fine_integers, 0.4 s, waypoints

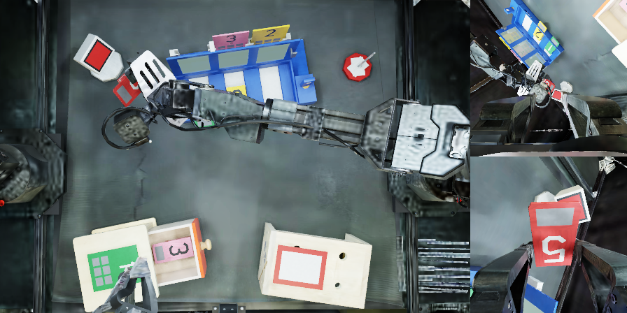R 181 178 147, 32 66 -68, 62 40 68, 44. L -132 126 352, 69 -13 -71, -53 59 -61, 29. Camera -1 1 853, 5 -2 -100, 0 -100 2
18072,17788,14736,11694,26110,12438,4354,-13173,12646,35216,-10497,22152,-5879,2910

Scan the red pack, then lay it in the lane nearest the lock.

14943,12328,16626,9177,27627,10334,3170,-12795,12349,35284,-17936,18286,-8641,2794
